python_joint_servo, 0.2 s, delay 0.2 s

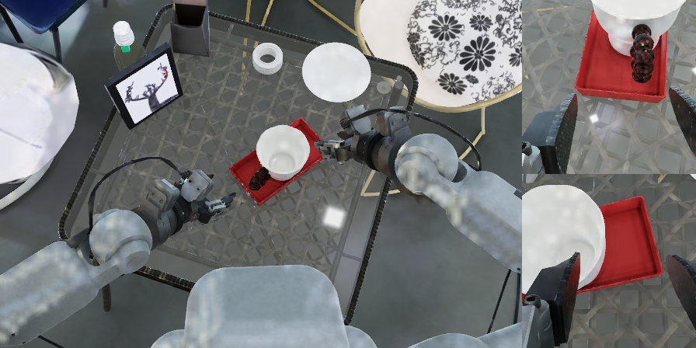R joints -4 22 -37 117 107 -42 27, 509 -142 152, 49 40 -77, 44 -88 -17, 54. L joints 35 -27 19 -132 -72 41 -20, 423 69 132, 54 -49 -68, -67 -74 0, 54. Camera -76 6 1407, 38 -1 -92, -3 -100 0
right.servo_j([-0.062, 0.389, -0.646, 2.038, 1.860, -0.729, 0.470])
right.gripper.move(0.054)
left.servo_j([0.607, -0.471, 0.324, -2.301, -1.258, 0.723, -0.344])
left.gripper.move(0.054)

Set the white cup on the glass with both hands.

right.servo_j([0.068, 0.425, -0.787, 1.996, 1.902, -0.720, 0.465])
right.gripper.move(0.050)
left.servo_j([0.479, -0.499, 0.458, -2.270, -1.295, 0.722, -0.361])
left.gripper.move(0.050)
